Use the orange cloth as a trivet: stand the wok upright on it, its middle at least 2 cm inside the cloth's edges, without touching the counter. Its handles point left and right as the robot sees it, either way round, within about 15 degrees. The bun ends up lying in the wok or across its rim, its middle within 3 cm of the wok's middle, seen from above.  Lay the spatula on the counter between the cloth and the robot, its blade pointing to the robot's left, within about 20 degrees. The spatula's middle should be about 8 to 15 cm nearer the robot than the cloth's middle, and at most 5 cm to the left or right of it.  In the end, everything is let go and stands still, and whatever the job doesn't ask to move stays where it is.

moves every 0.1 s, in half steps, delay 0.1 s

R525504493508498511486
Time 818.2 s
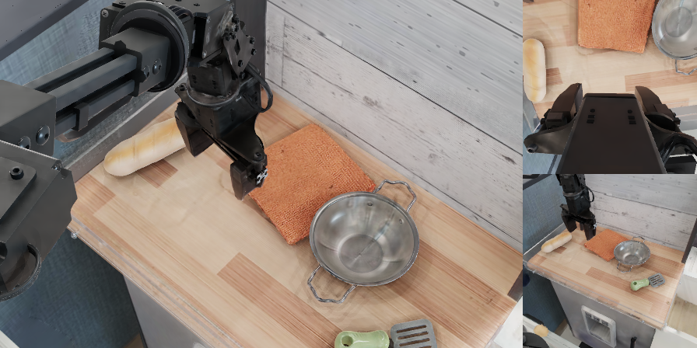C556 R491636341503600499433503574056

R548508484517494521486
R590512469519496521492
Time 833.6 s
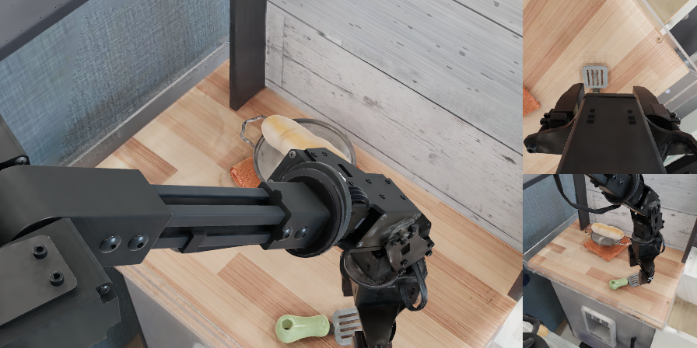C556 R518647310501600500492500600052

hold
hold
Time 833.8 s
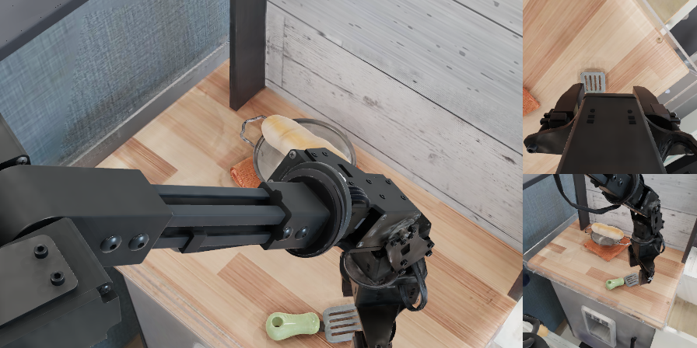C556 R518647310501600500491500600052

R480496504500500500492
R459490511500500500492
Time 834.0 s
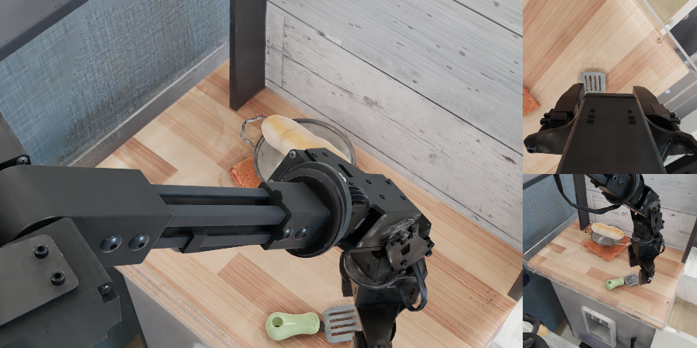C556 R517647310500600499491501600051

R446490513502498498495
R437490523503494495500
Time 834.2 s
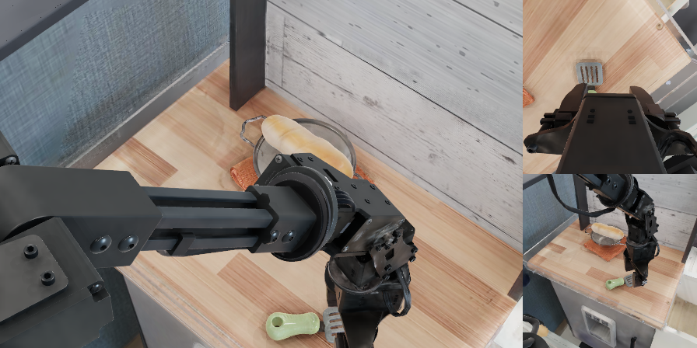C556 R513648310499600498493501600045

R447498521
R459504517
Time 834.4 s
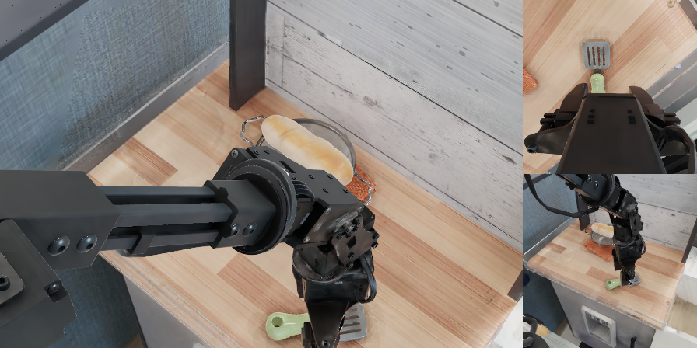C556 R506648312500600499492501600044

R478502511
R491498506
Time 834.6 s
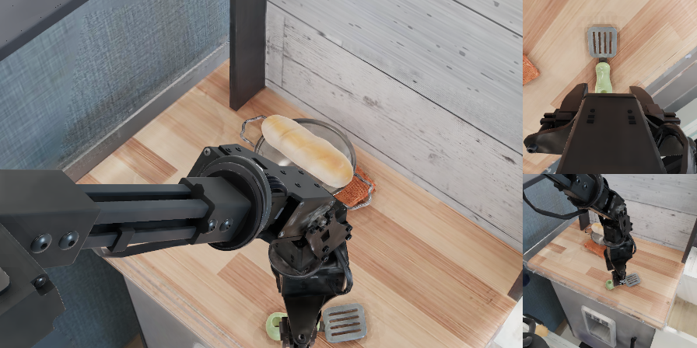C556 R504649313499600499491501600044

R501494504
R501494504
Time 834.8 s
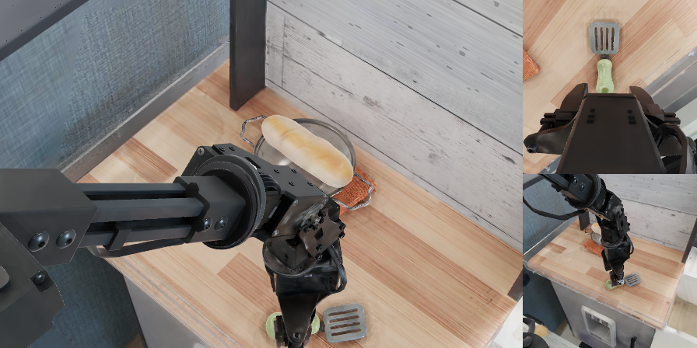C556 R504649313500600499491501600044

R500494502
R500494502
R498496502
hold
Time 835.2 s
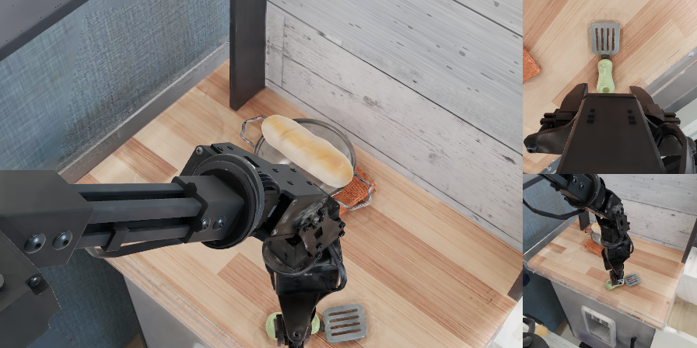C556 R504648313500600500491500600044

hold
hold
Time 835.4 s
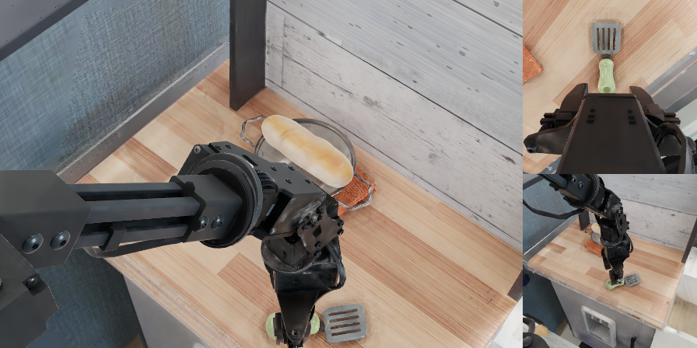C556 R503648314500600500491500600044

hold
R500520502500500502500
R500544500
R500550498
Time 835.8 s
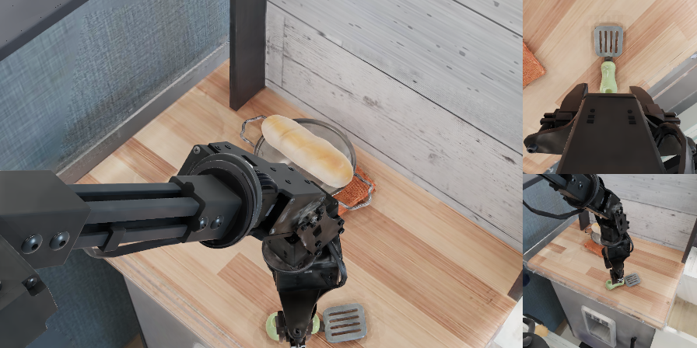C556 R505650315503600503491498600044

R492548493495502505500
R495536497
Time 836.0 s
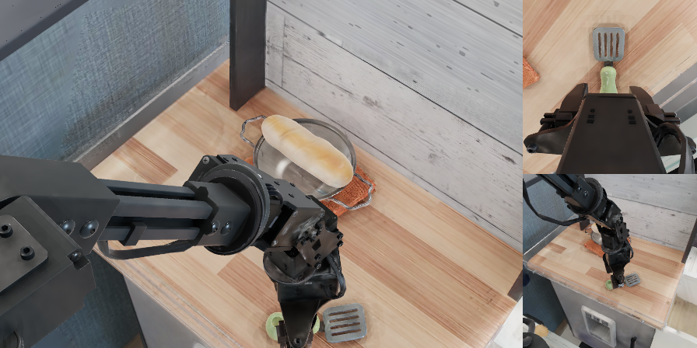C556 R504654314502600502491499600044

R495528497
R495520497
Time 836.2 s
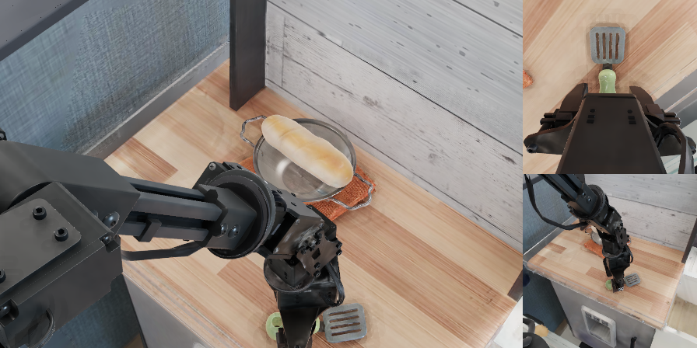C556 R504657314502600501491499600044

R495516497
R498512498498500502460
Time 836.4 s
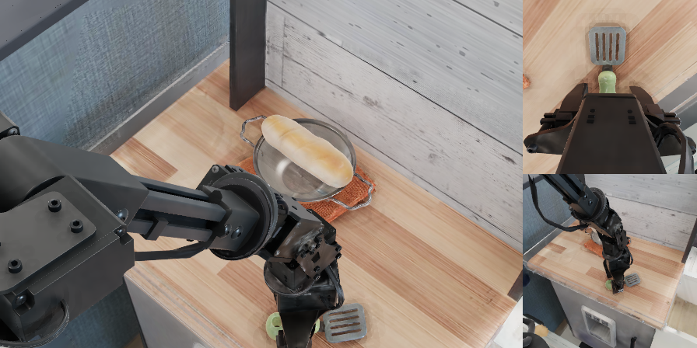C556 R504657314502600501491499600044

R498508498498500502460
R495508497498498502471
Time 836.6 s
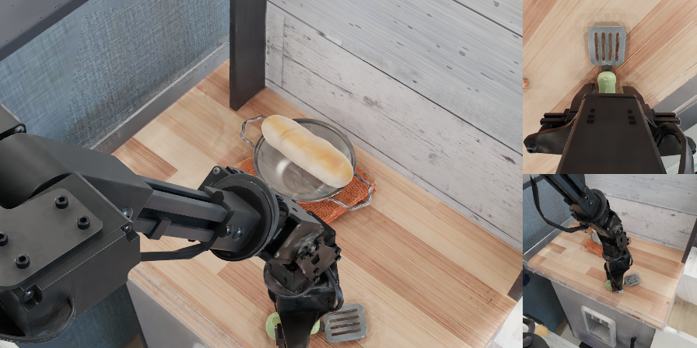C556 R504658314501600501491499600021

R498506498498500502480
R498506498498500502480
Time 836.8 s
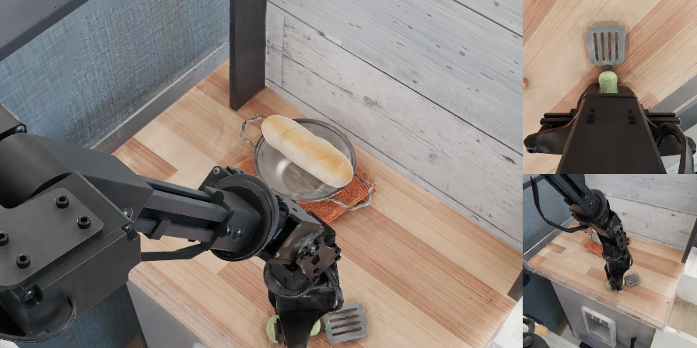C556 R504658314501600501491499600021

R498506498498500502480
R496482501498496502490
R496458501498492502490
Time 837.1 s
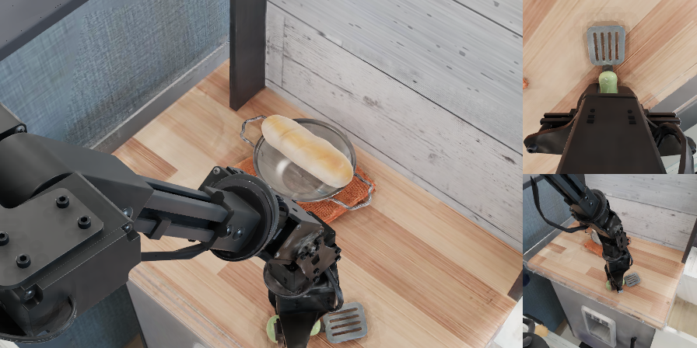C556 R504658314501600500491500600021

R493456506500462500490
R497462515504434497490
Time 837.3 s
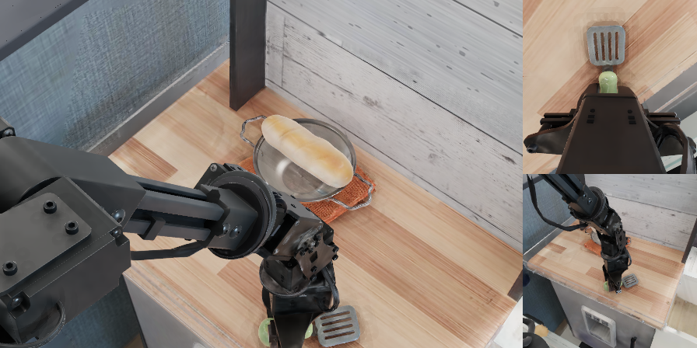C556 R503656313498600498485502599021

R493474518502426498490
R492482518502424498490
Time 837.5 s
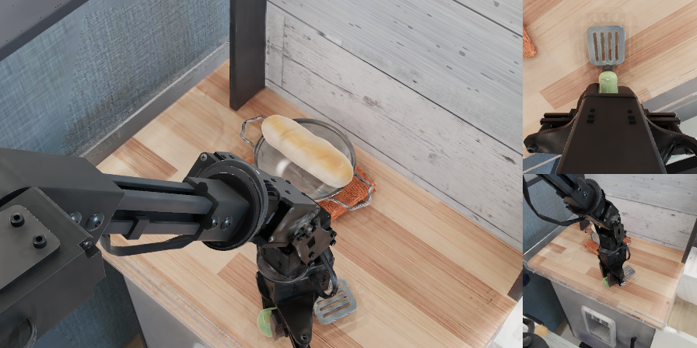C556 R502653314499600498460501592021

R490486519502424500490
R489488517500424500490
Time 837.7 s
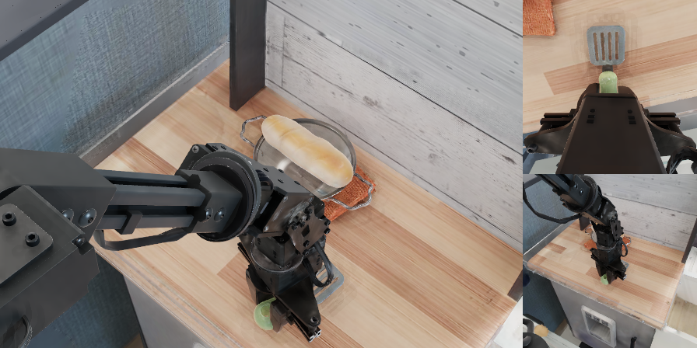C556 R501653316500600499436501577021

R491492516500424500490
R491492516502422500490
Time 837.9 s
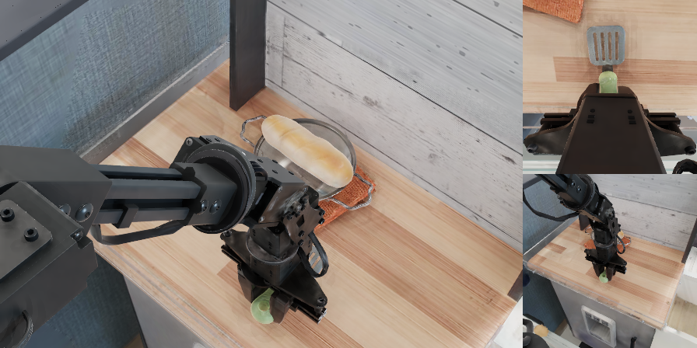C556 R500652318500600499413501550021

R491496514500424500490
R489496515500426500490
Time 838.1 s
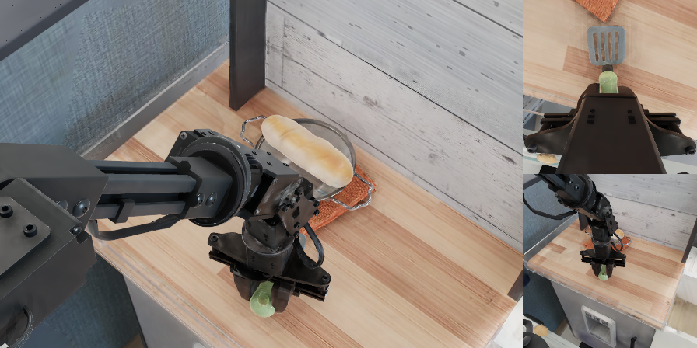C556 R500652320501600500403501524021

R489498517500424500490
R489498515500424500490
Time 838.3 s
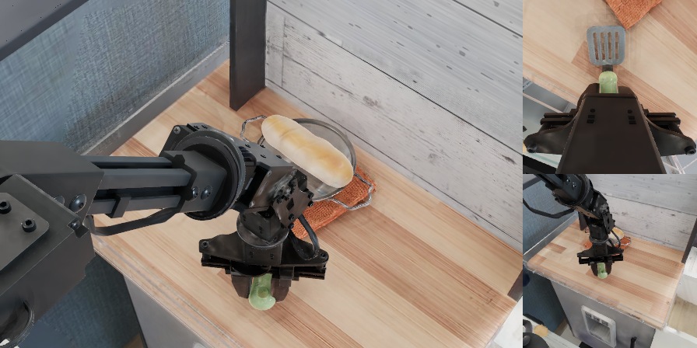C556 R499651321502600501400502496021

R489502515498424500490
R487504515498422500490
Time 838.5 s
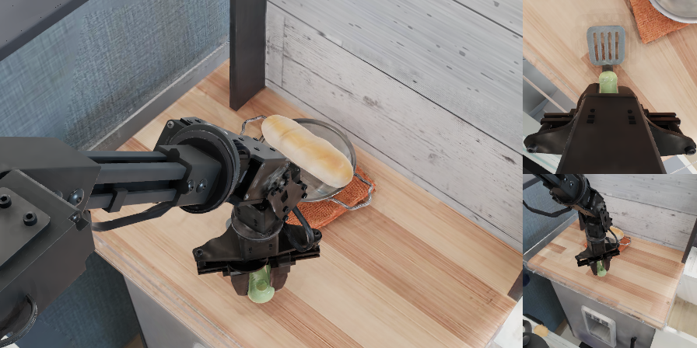C556 R498652323502600501405502468021

R487506515498430500490
R489508517498436500490
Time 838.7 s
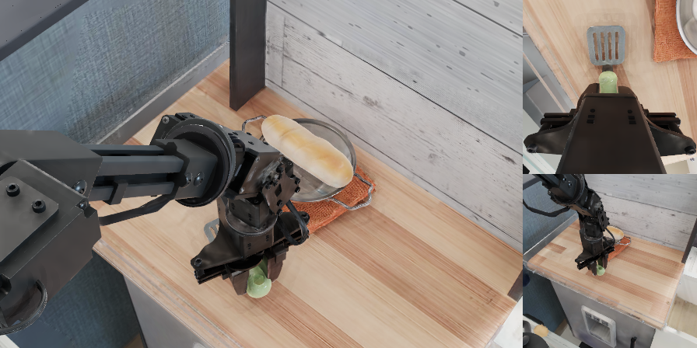C556 R497652324502600501414502449021

R493506514500454500490
R494506509500468500490
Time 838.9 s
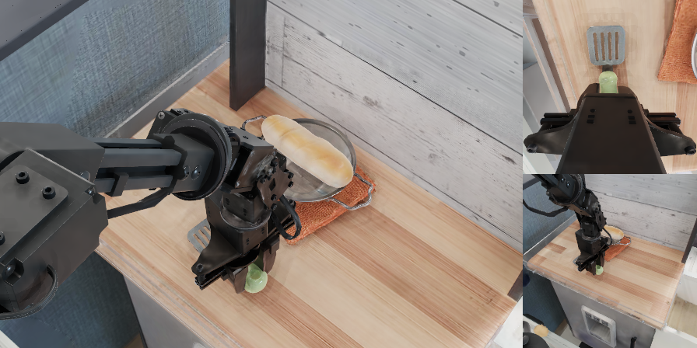C556 R495653325501600500428501430021

R498502509500482500490
R499500506
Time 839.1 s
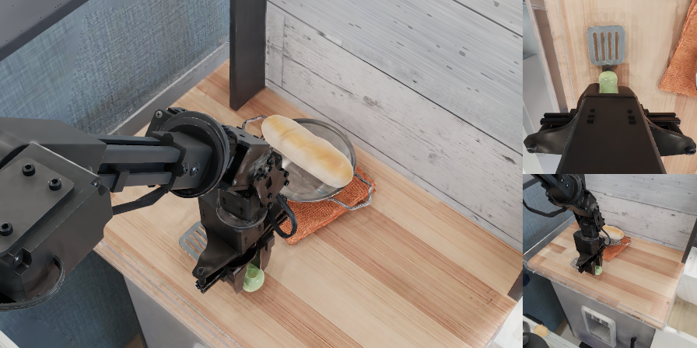C556 R495654326501600499433500425021

hold
R503496504
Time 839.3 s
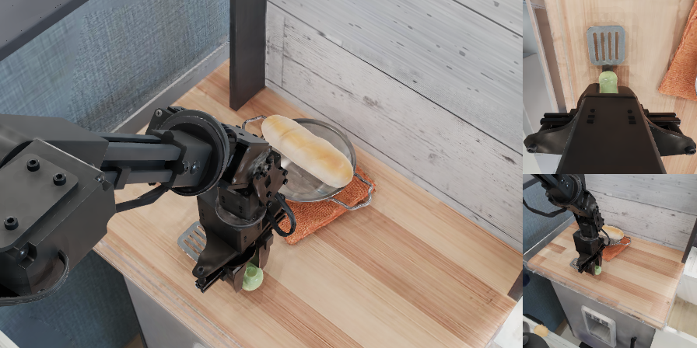C556 R495654326501600500434500425021

R503496504
R500496502
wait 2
R497512507
R493528514502500500490
R492530512
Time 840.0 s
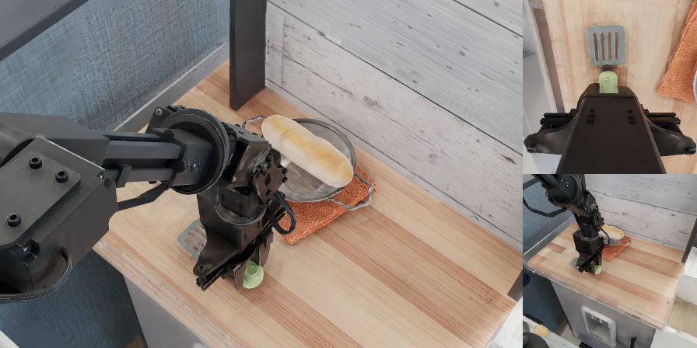C556 R495655327501600500434501425021

R495524503
R498514500500500502518
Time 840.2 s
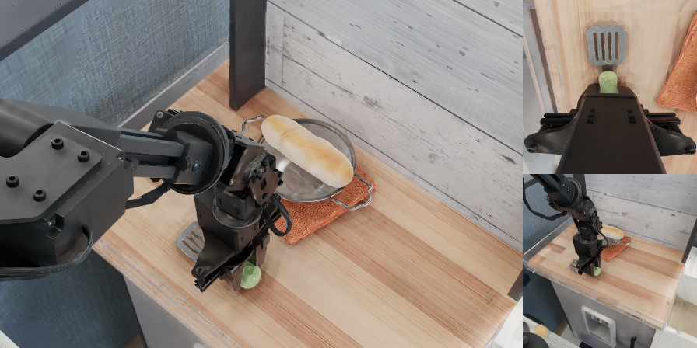C556 R494658328501600501435501424021

R500508498500500502518
R500506498498500500515
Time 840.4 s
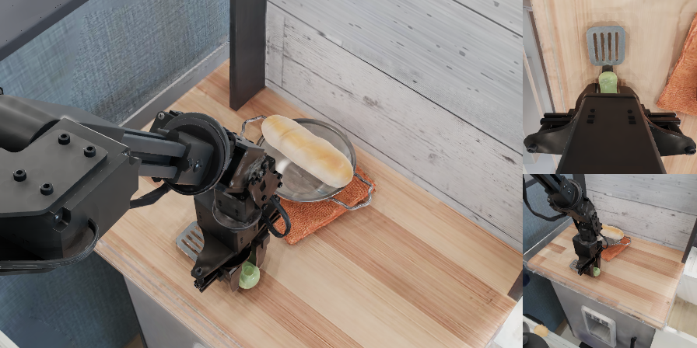C556 R494658328501600501435501424030

hold
hold
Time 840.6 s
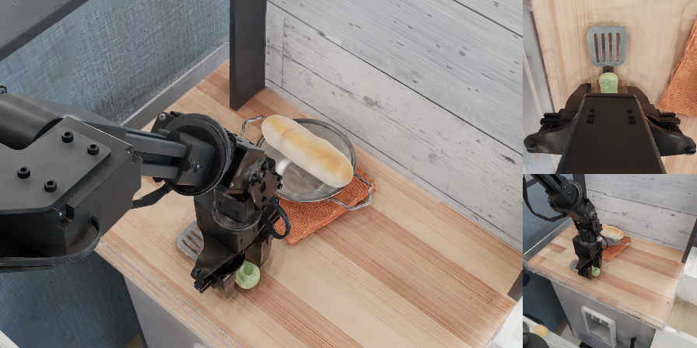C556 R494659328500600501435501424038

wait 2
R502476500
R500450500
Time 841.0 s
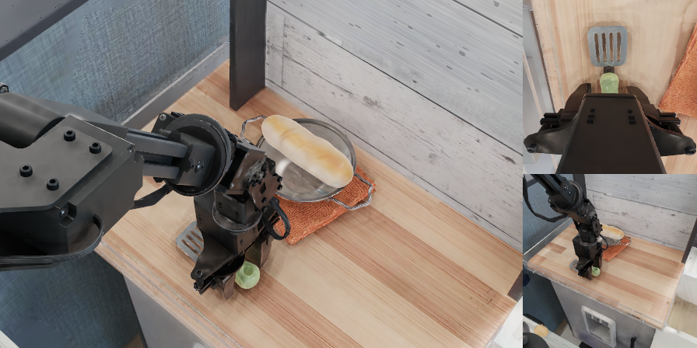C556 R494659328500600500435500424038

R498418498
R500392498
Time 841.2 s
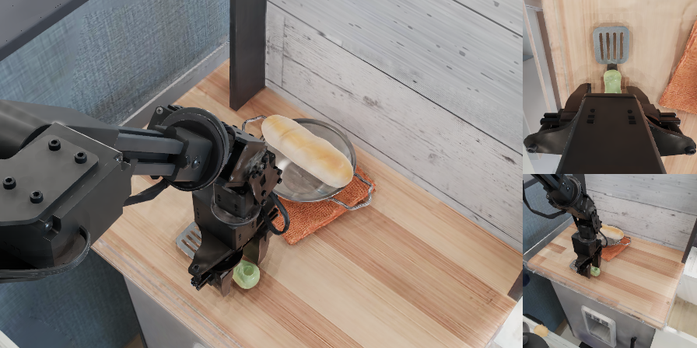C556 R493652328498600498435498424038

R494386493505502497518
R489390486505502497518
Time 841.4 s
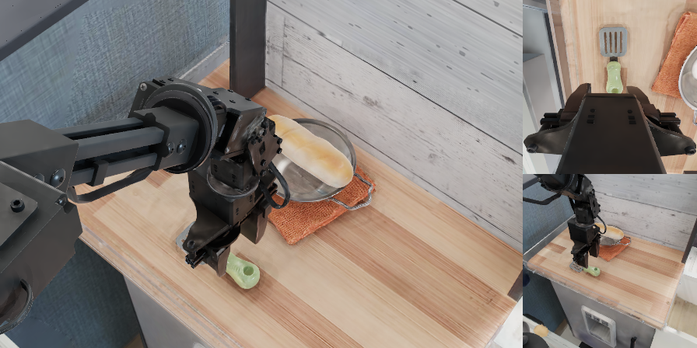C556 R493642327498600499435498424046

R488412484504500497510
R489432488
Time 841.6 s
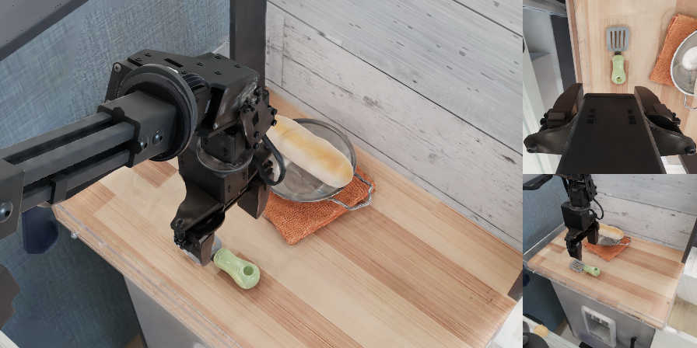C556 R491633326499600500435499424056

R492462491
R497482496
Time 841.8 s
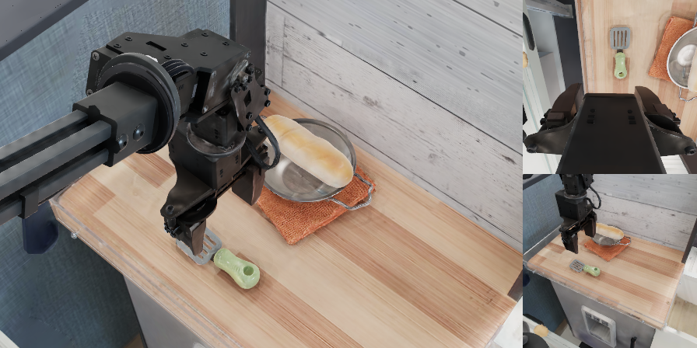C556 R491630325499600501435500424056

R499494496
R499496496
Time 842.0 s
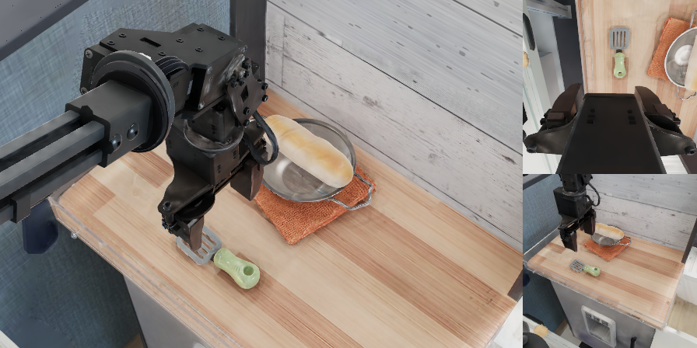C556 R491629325499600501435500424056

R499494496
R499494496
R500496498
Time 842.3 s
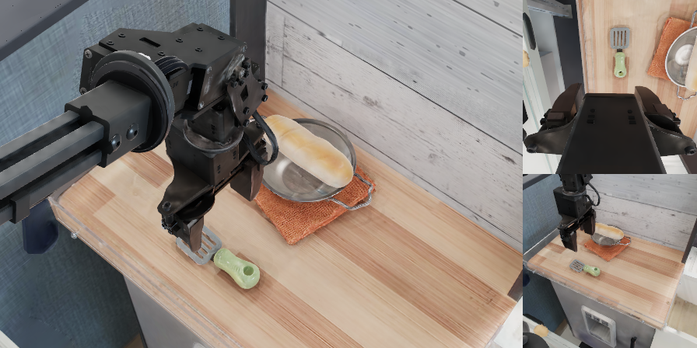C556 R491629325499600501435500424056

hold
hold
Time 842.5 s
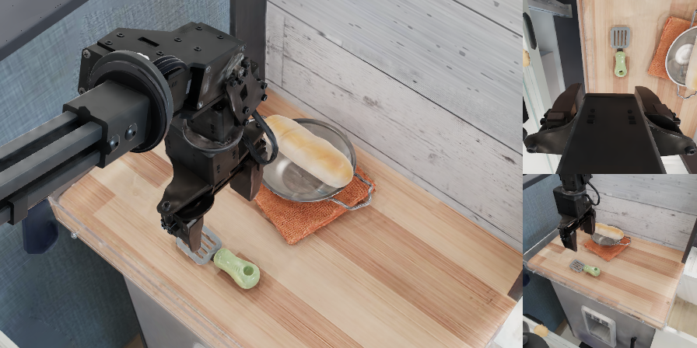C556 R491628325499600501435500424056

hold
hold
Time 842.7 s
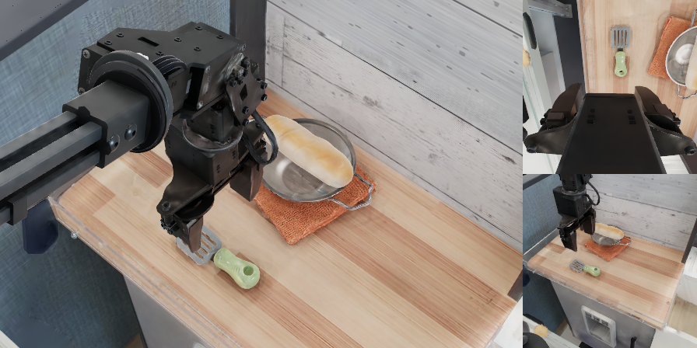C556 R491628325499600501435500424056

hold
hold
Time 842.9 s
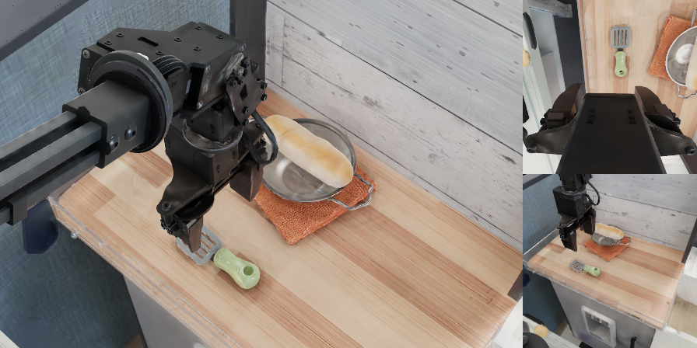C556 R491628325499600501435500424056

hold
hold
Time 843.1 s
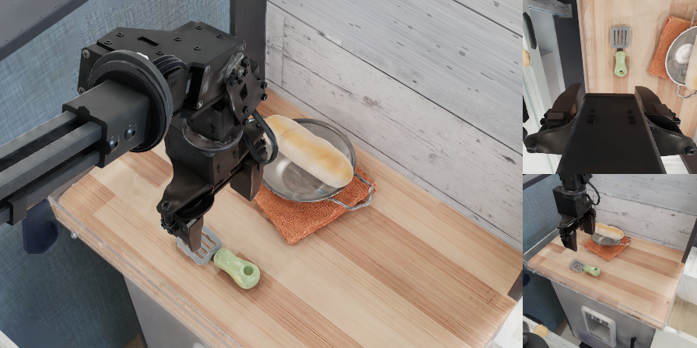C556 R491628325499600501435500424056

hold
hold
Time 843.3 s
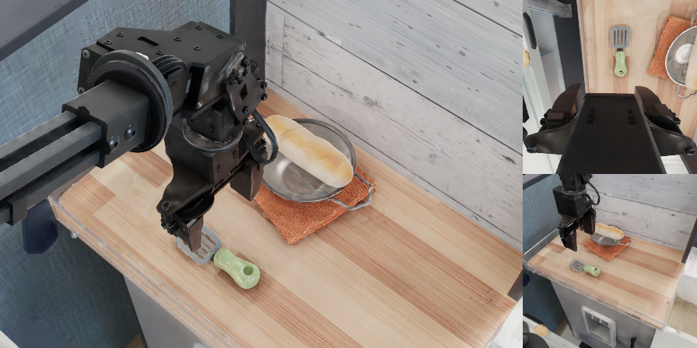C556 R491628325499600501435500424056

hold
hold
